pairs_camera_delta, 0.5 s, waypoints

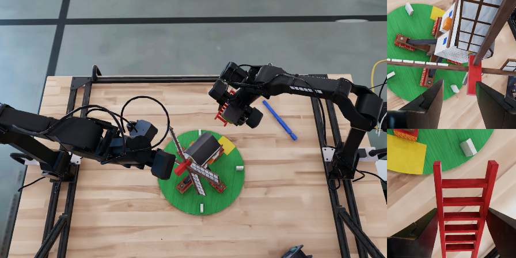R 110 -56 1024, -37 34 86, -79 -60 -10, 43. L -79 81 804, 61 18 77, 73 23 -64, 29. Camera 1022, -1 -41 -91

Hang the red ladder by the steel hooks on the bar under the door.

R: position x=-92 y=-30 z=-24 rotation rx=-3.8 ry=-32.1 rz=-12.1 grip=-43 | L: position x=-40 y=-110 z=+54 rotation rx=-26.5 ry=-13.3 rz=-8.0 grip=+1
